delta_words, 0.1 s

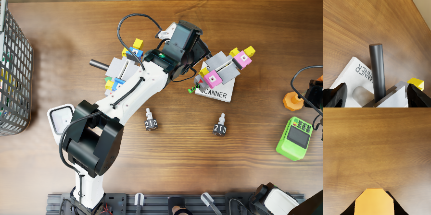R 442 742 307, 11 64 76, 99 0 -15, 20. L 99 760 424, 43 72 55, 67 -66 34, 63. Camera 906, -1 95 30, 100 1 0

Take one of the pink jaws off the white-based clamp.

R tipaway 0 close 20 L right 2 down 11 away 9 tipnear 2 ccw 1 tipright 2 close 1
